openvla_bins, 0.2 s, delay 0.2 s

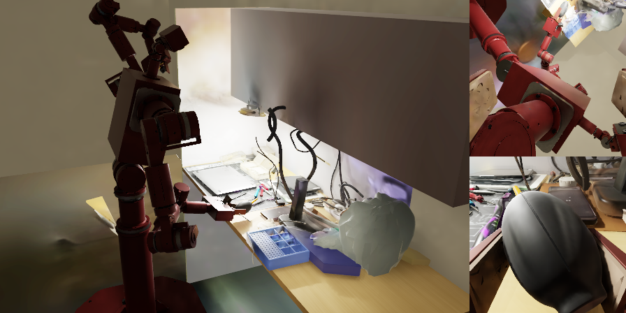R 20 212 1786, 85 9 51, 46 32 -83, 45. L -347 -381 2085, 32 80 -50, 79 -52 -32, 74. Camera 858, 0 -94 -34

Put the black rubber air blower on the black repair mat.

129 133 129 128 128 127 140 127 147 135 80 113 133 255
